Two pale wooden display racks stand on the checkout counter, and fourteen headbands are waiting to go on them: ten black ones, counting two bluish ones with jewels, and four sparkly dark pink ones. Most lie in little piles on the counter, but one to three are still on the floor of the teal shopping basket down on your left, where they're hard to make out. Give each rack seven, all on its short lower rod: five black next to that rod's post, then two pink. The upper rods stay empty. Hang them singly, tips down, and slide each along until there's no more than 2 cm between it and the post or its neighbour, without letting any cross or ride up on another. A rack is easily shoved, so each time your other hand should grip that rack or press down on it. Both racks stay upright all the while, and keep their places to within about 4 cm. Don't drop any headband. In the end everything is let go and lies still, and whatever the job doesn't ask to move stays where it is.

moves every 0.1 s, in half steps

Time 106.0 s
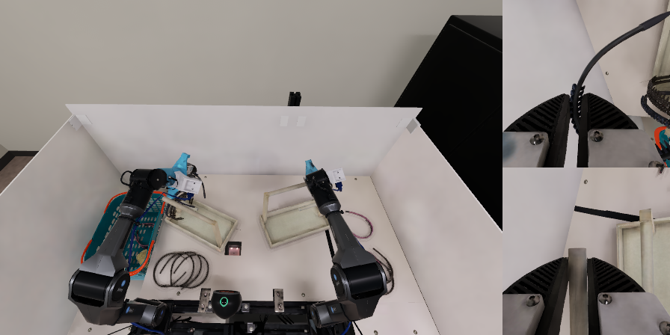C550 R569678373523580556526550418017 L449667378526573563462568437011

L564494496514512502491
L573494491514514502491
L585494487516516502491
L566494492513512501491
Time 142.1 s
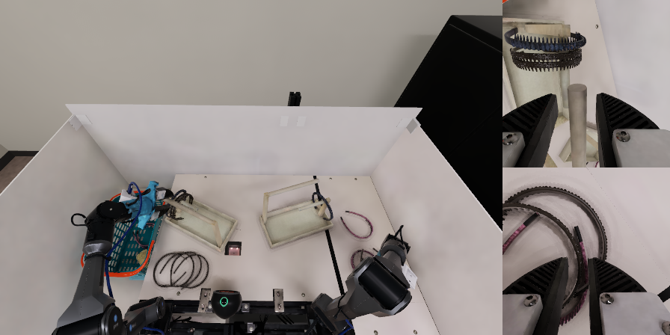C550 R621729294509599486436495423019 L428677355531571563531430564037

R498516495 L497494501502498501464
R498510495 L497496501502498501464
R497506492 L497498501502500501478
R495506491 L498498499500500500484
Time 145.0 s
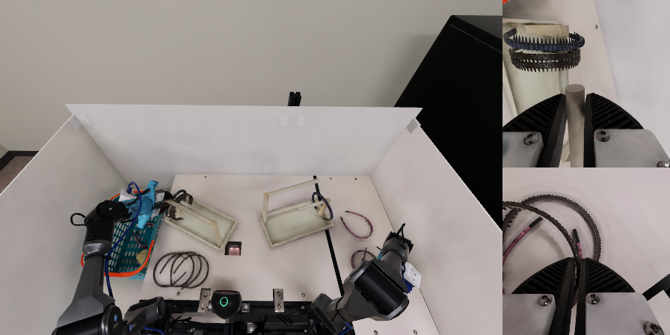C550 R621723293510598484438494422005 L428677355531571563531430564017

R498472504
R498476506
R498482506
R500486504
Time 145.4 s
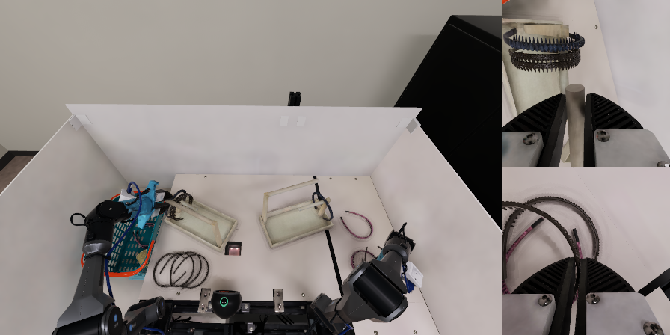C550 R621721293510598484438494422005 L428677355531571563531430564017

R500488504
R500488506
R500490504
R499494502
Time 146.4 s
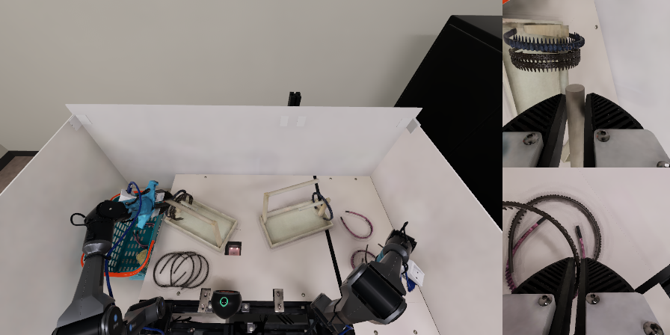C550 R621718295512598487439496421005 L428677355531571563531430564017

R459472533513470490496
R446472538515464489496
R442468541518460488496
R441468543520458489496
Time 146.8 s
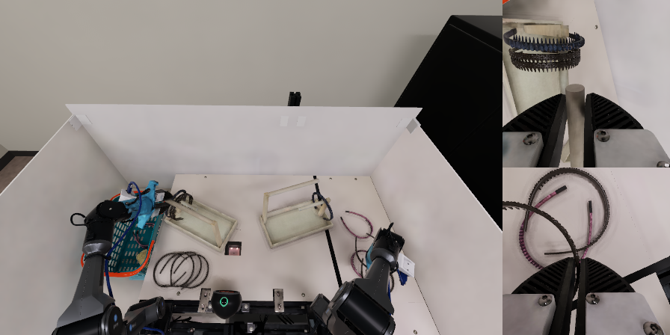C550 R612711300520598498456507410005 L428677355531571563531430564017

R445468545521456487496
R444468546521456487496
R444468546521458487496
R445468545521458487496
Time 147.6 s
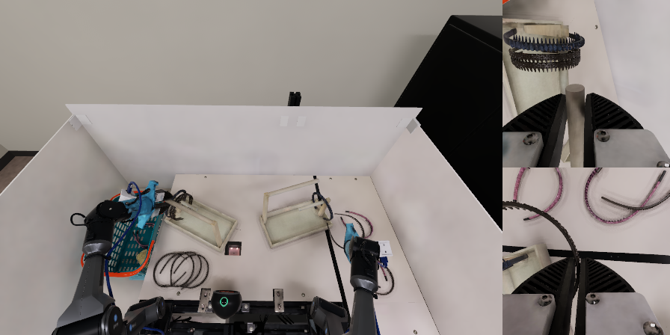C550 R594699313526591533506532406005 L428677355531571563531430564017

R447468545521456485496
R447468545521458485496
R448468543521458485496
R450466544521456485496
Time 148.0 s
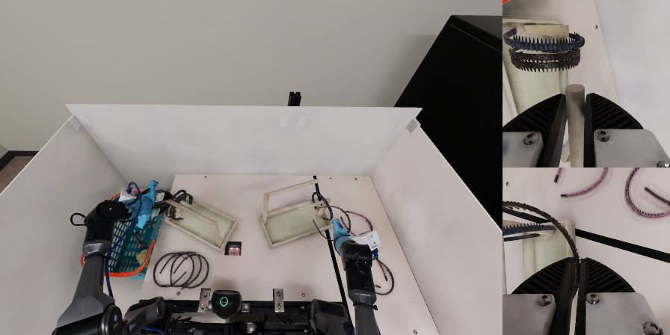C550 R585694320522584549531542414005 L428677355531571563531430564017

R448466543522456483496
R445466545522456483496
R442464546524456484496
R443464544525456482497
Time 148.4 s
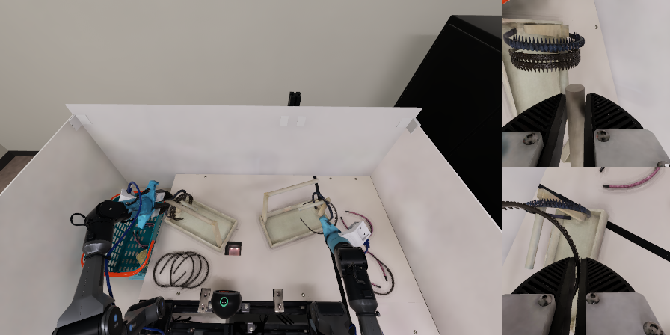C550 R576688327513577563553548430005 L428677355531571563531430564017

R441462543525456482496
R439462544525458482496
R437460543525458482496
R435460543525458482496
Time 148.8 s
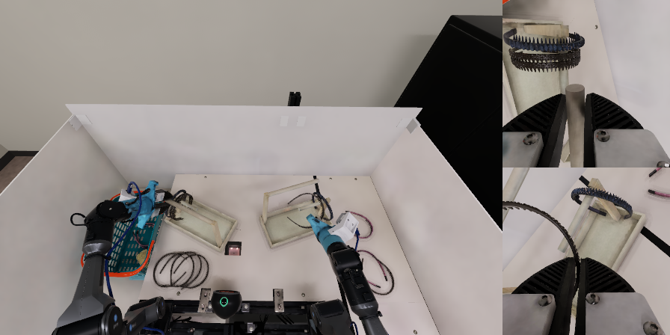C550 R566682333503568573571550451005 L428677355531571563531430564017

R432458544525456480496
R429458542527456481496
R424454543527456481496
R421454541527456481496
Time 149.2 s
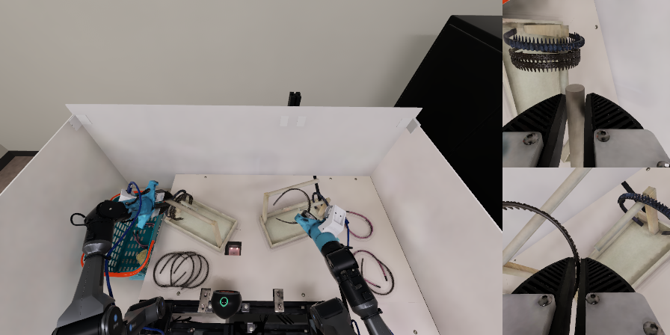C550 R555676339490558581585548476005 L428677355531571563531430564017

R444468531521470487497
R443464533523472486496
R434462534524468484496
R445466529520474489496
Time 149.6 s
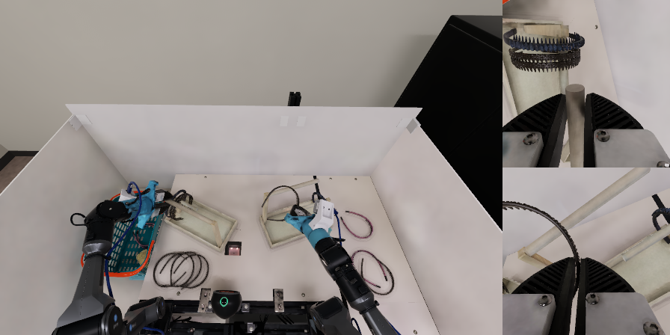C550 R546672343481552583591542495005 L428677355531571563531430564017

R439464529522472488497
R429464531523468486496
R439468527520474489496
R436464530522472488496
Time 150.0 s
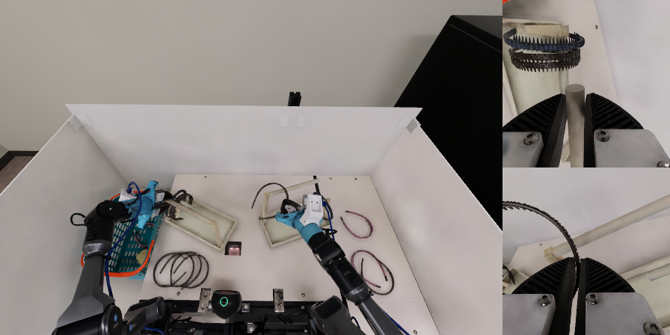C550 R538668347472546584593535511005 L428677355531571563531430564017

R427468531523470486496
R415464534528466483497
R408464536530464484496
R407468538531464482496
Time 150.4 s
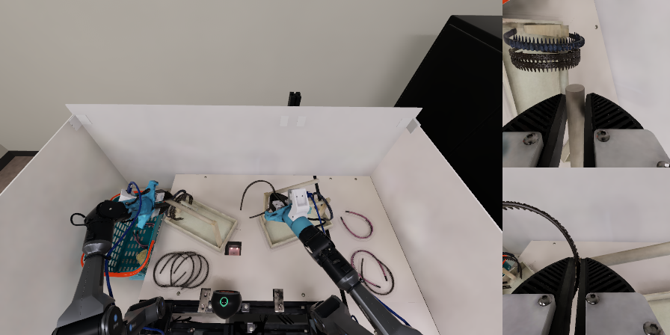C550 R526664352462540583592523531005 L428677355531571563531430564017

R407472538532466481496
R407478538531468482496
R406482539531468482496
R435486527524476488497
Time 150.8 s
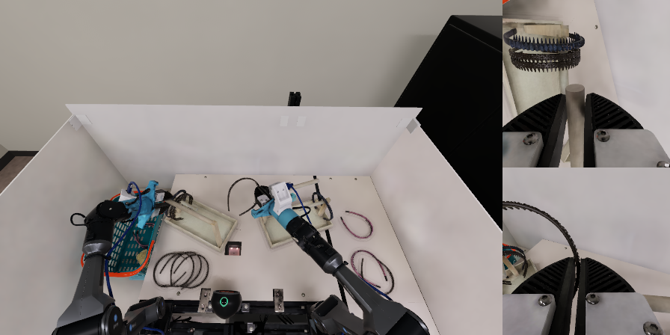C550 R512663359452534581587508548005 L428677355531571563531430564017

R433492527525476486496
R427496531528474485496
R438496524523480490496
R434502525526478489497
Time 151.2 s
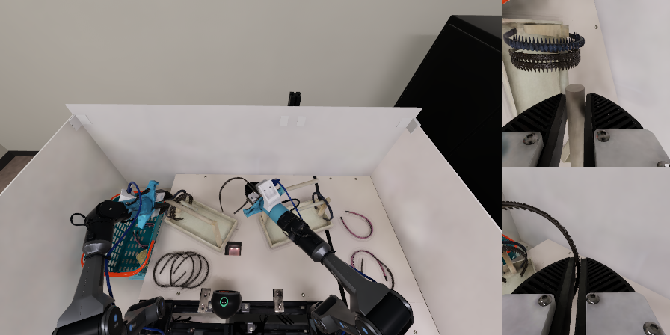C550 R503664364446530579581495558005 L428677355531571563531430564017

R428508529529476488496
R441502523523482492496
R440510521525480493496
R433518522528476490496
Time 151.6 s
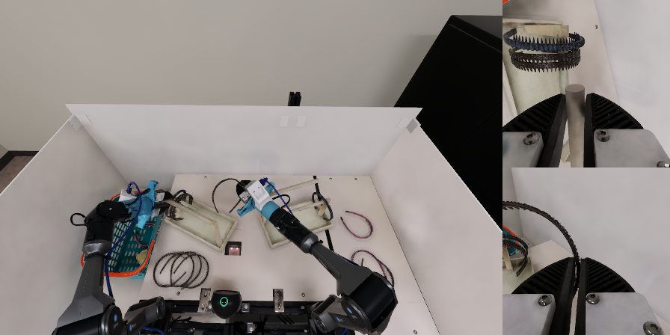C550 R494667368440525576574482565005 L428677355531571563531430564017

R443512518524480495496
R443522513525478493496
R437530511529476492496
R443524507526478494496
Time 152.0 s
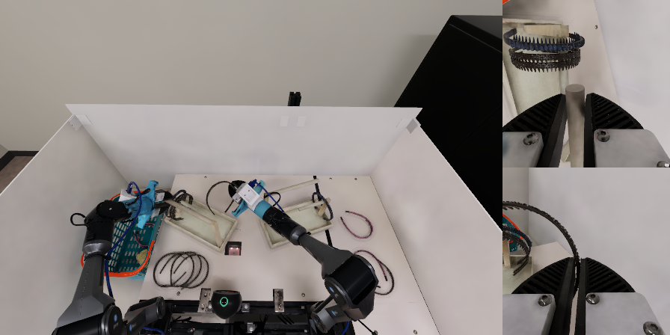C550 R486674371433521571565470570005 L428677355531571563531430564017

R444534501528476494496
R439540495530472495496
R445534493528474496496
R446540484526474495496
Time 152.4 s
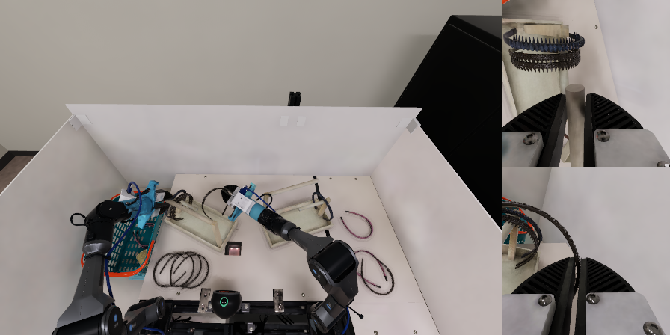C550 R477682371425517564553457573005 L428677355531571563531430564017

R446542480528472496496
R450536480524474499496
R454534475522476500497
R459526473519478501496
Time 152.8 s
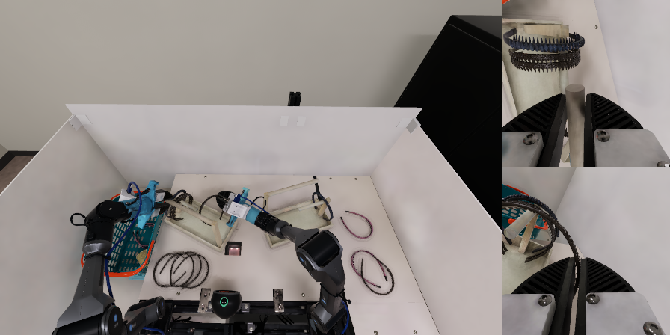C550 R471690369419514556542447574005 L428677355531571563531430564017

R465520475518482503496
R468516478516484504496
R477504482511488505496
R481502484507490505496
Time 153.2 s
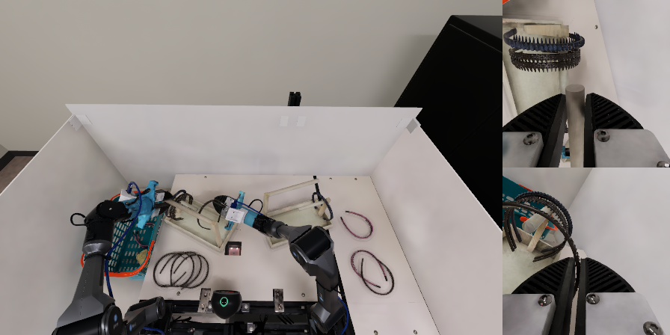C550 R467694367415511552537442573005 L428677355531571563531430564017

R481500484507490505496
R481502484507490505496
R481504484507490503496
R481506484507490503496
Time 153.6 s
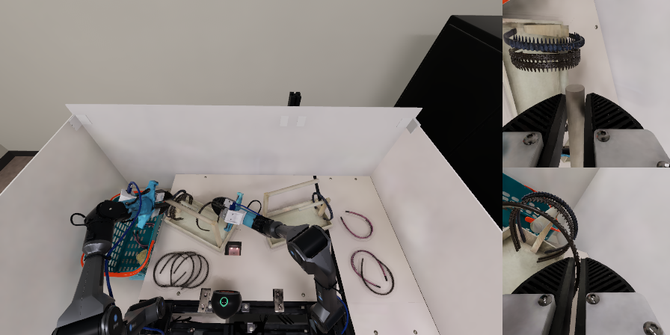C550 R465696365414511550534440572005 L428677355531571563531430564017

R481504484507490505496
R485502485507490505496
R488496487504492506496
R491492490504494506496
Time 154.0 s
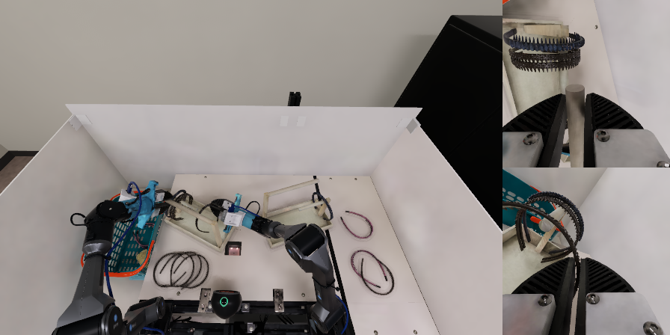C550 R464698364413510548532439572005 L428677355531571563531430564017

R493490491502496505496
R493492491502496505496
R493492491502496505496
R494494493502496505496
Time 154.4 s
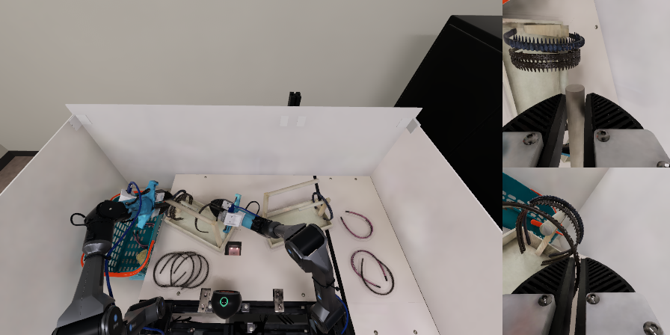C550 R463697364412508547532439572005 L428677355531571563531430564017

R497498497
R499500497
hold
hold
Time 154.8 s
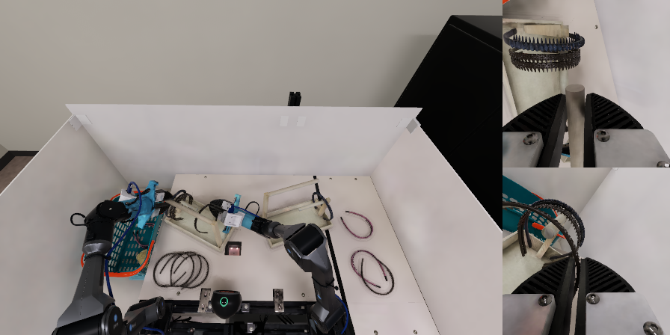C550 R463697363411507546532439572005 L428677355531571563531430564017

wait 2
R492500503503506503496
R484500507507512505496
R479498509505510504496
R477496514503508503496
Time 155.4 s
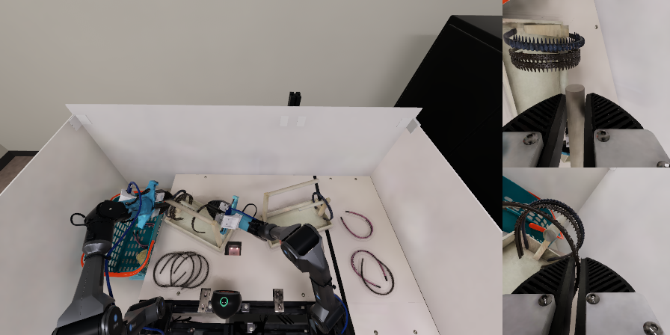C550 R460697363413504548535437569005 L428677355531571563531430564017

R478494517
R480500518
R481506516
R483510515
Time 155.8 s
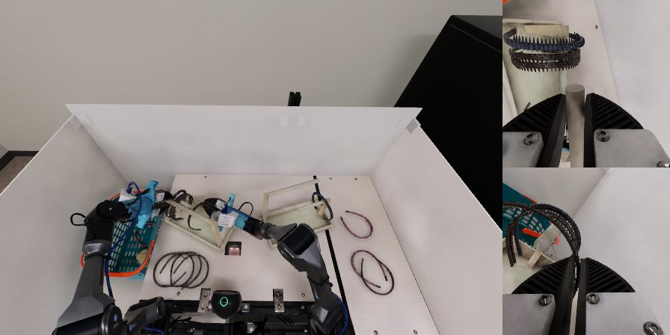C550 R456696365413502549537436568005 L428677355531571563531430564017

R483510515
R484510513
R484510513
R487510512
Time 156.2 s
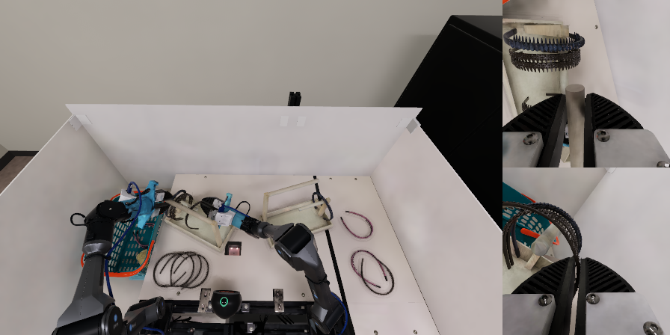C550 R453697367413502549537436568005 L428677355531571563531430564017

R487510512
R489508511
R489510511
R491510511
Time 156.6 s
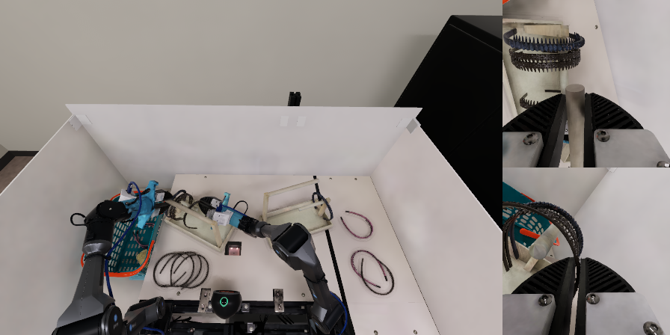C550 R451697367413502549536436568005 L428677355531571563531430564017

R492510510
R492510510
R492510510
R492508510
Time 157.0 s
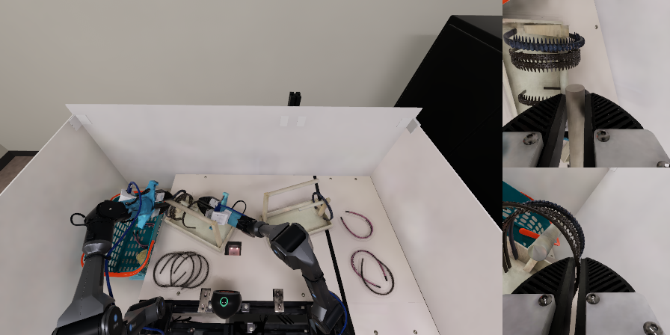C550 R449698368413502549536436568005 L428677355531571563531430564017

R494508509
R494508509
R494508509
R494506509
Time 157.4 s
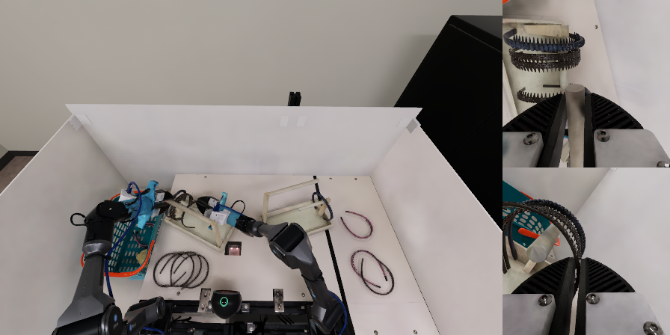C550 R448699369413502549536436568005 L428677355531571563531430564017

R496506509
R497506507
R497506507
R495506507
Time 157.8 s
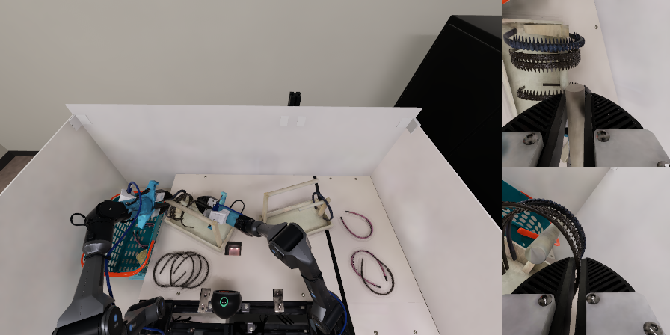C550 R447699369413502549536436568005 L428677355531571563531430564017

R497504507
R500504506
R500504504496502500514
R502504505496502500512
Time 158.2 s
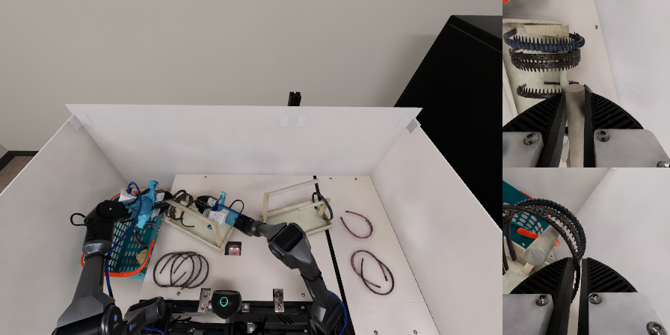C550 R447699369413503549536436568011 L428677355531571563531430564017

R502504505496502500508
R502504505
R500504504
R501504503
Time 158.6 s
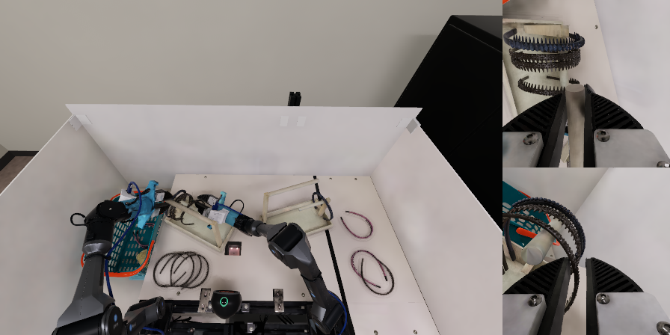C550 R447699370413503550537437568015 L428677355531571563531430564017

hold
hold
hold
hold
R515500489
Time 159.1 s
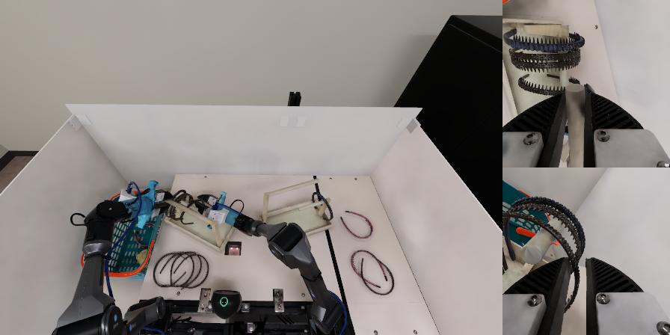C550 R447700370413503550537437569015 L428677355531571563531430564017

R532498481
R542496472
R547486470
R544480481504502502500
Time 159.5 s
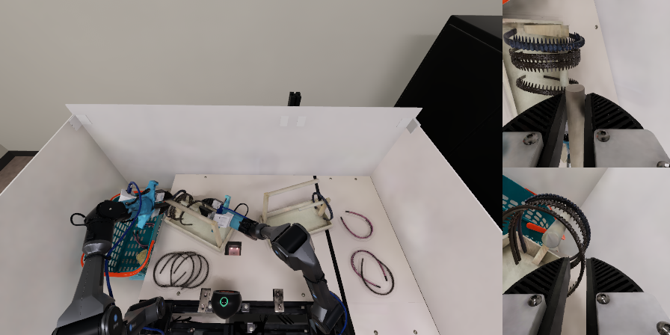C550 R453701366414506550536439570015 L428677355531571563531430564017

R540480492503504503500
R533484503500504504500
R529486509498504506500
R529486518491506507540
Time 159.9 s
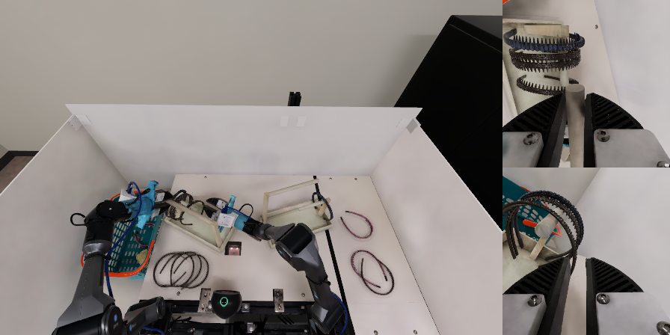C550 R458700367415506552539441570022 L428677355531571563531430564017

R531488524484506508540
R533490524476508512531
R535496525468508511512
R536498519462508513500
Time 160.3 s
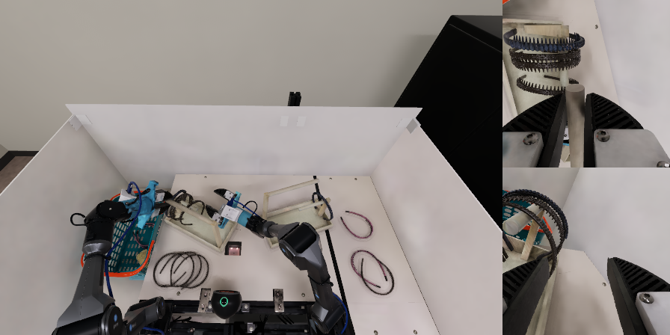C550 R463699372418508556547455576059 L428677355531571563531430564017

R534498512458508513500
R530498501456506512500
R526500494456504512500
R522500488456500512500
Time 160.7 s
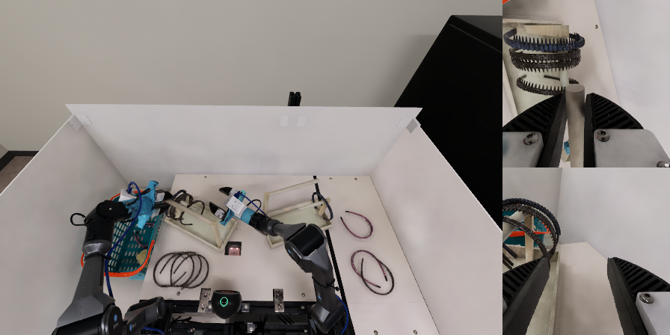C550 R467699374420515557554479581059 L428677355531571563531430564017

R519502484456500512500
R513504479456498512500
R508504475457496510500
R502504468459492509500
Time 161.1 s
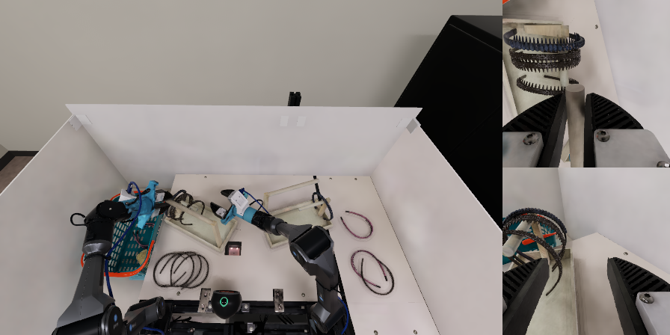C550 R469700371418522553555505583059 L428677355531571563531430564017

R498502467460490508500
R495500465465490507500
R491498468469490507500
R487494473476490505500
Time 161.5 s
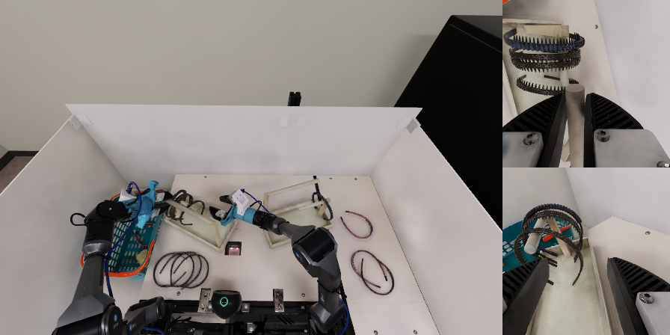C550 R467702366414529543550527582059 L428677355531571563531430564017

R486490477481490505500
R487488479485492505500
R489490480486492503500
R488490482490492503500
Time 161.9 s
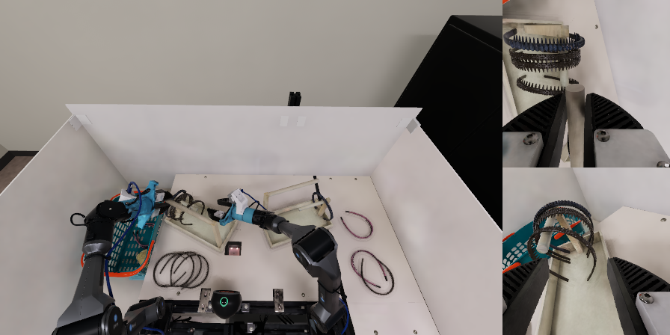C550 R465702363412531537547538580059 L428677355531571563531430564017

R490488483490492503500
R489488485493492501500
R489490485493492501500
R487490484495492502500
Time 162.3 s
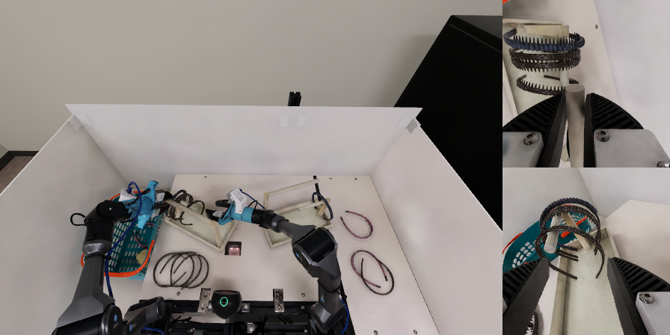C550 R464702361411532532544544578059 L428677355531571563531430564017

R488492482495492502500
R486492481494492504500
R484492481492490503500
R488492482497492503500
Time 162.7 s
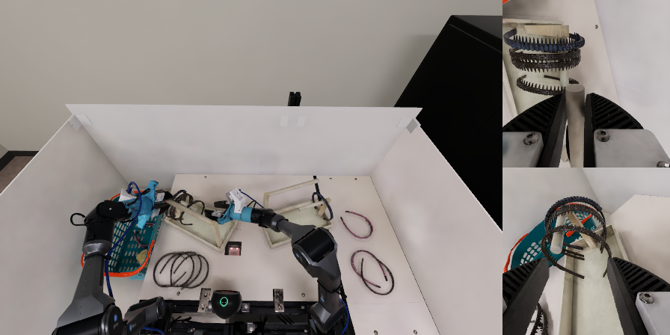C550 R462702360410532529542549576059 L428677355531571563531430564017

R491494485499492502500
R494496489502494501500
R496496490503494499500
R495496491504494500500
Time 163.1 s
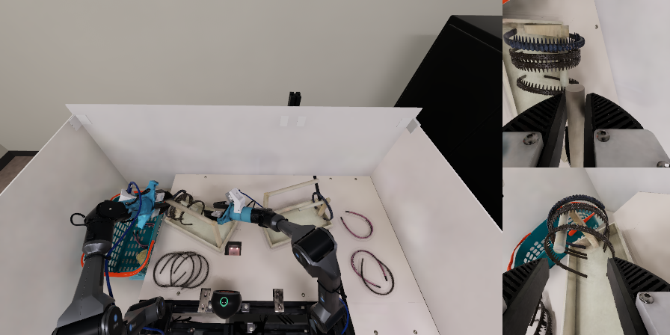C550 R462702359410532528541550576059 L428677355531571563531430564017

R495496491504496500500
R496496494
R497498497
hold
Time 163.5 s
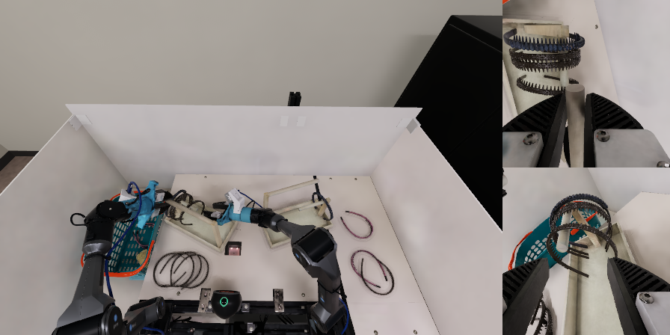C550 R461701359409532527540549577059 L428677355531571563531430564017

hold
hold
hold
R484502502499498502500
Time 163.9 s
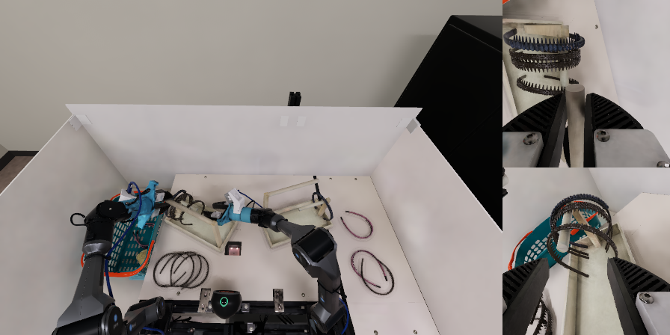C550 R461701359409532527540549578059 L428677355531571563531430564017

R469506502
R458508507
R457510510
R462508519
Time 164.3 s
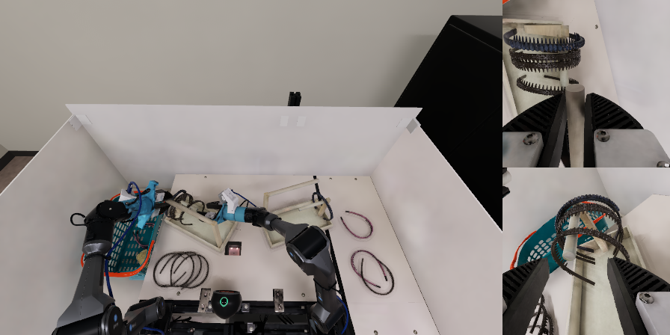C550 R454701359408530524537548580059 L428677355531571563531430564017

R466508525496506498500
R469506528494506498500
R472506527494506498500
R473508524496504498500
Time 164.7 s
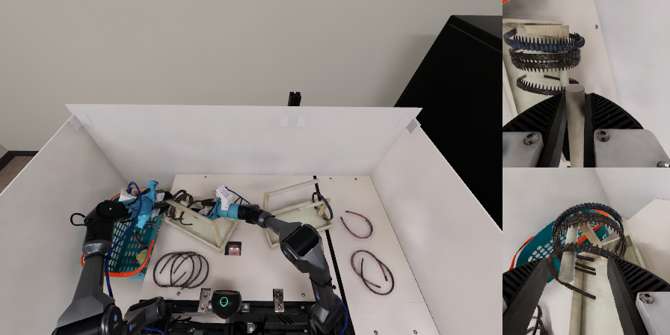C550 R448701362408530525537549579059 L428677355531571563531430564017

R474510522
R475510520
R474510522497504497500
R474508522497504497500
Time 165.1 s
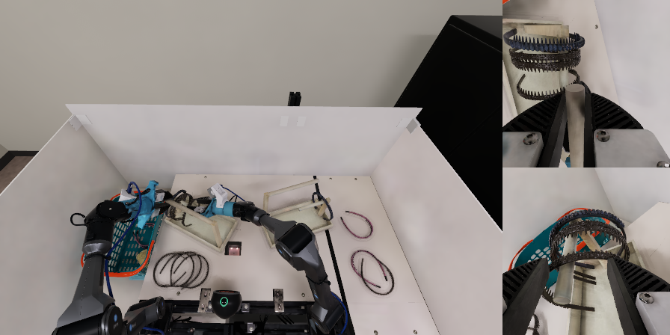C550 R443701365408530525537549579060 L428677355531571563531430564017

R475508520497504497500
R482510517495504496500
R487512516495504496500
R489510515497504497500
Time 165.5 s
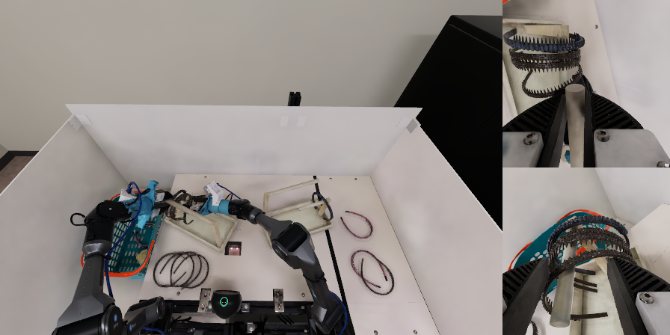C550 R439701366408530524537549579060 L428677355531571563531430564017

R488510514497504497500
R487510516497504497500
R487508516497504497500
R492508514497506497500
